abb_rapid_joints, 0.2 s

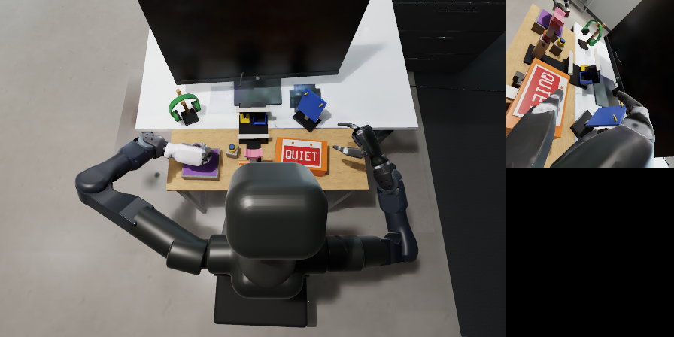R joints -5 -51 -8 -19 10 -11 9, 386 -262 271, 39 85 -35, 75 -7 66, 68, tips 17 78 174, 18 159 187, 0 92 117, -19 97 119, -36 103 117. L joints -71 72 -95 1 97 1 64, 388 215 148, 57 -48 -67, -63 -78 2, 43, tips -4 89 165, -3 149 176, 10 97 113, 24 100 112, 41 104 109. Camera -16 19 1138, 31 1 -95, 0 -100 -1
T_ROB_R: MoveAbsJ [-5.0,-50.5,-7.5,-19.4,9.7,-10.7,9.2], vmax, fine, tool0;
T_ROB_R: g_MoveTo 68.4;
T_ROB_R: Set_thumb [17.5,77.7,174.5];
T_ROB_R: Set_index [17.8,158.7,187.2];
T_ROB_R: Set_middle [0.0,92.2,116.8];
T_ROB_R: Set_ring [-18.6,97.0,119.4];
T_ROB_R: Set_little [-35.9,102.9,116.5];
T_ROB_L: MoveAbsJ [-71.5,72.5,-95.5,0.8,97.5,0.9,64.3], vmax, fine, tool0;
T_ROB_L: g_MoveTo 42.9;
T_ROB_L: Set_thumb [-4.0,88.9,164.9];
T_ROB_L: Set_index [-3.1,149.1,176.4];
T_ROB_L: Set_middle [9.7,96.9,112.6];
T_ROB_L: Set_ring [24.4,100.0,112.0];
T_ROB_L: Set_little [41.2,103.7,108.5];

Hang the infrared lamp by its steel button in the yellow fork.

T_ROB_R: MoveAbsJ [-11.8,-51.0,-3.1,-17.6,16.7,-10.9,14.0], vmax, fine, tool0;
T_ROB_R: g_MoveTo 67.9;
T_ROB_L: MoveAbsJ [-70.0,73.4,-93.1,-2.8,99.8,8.8,63.9], vmax, fine, tool0;
T_ROB_L: g_MoveTo 0.0;
T_ROB_L: Set_thumb [-4.0,88.8,165.0];
T_ROB_L: Set_index [-3.1,148.8,176.4];
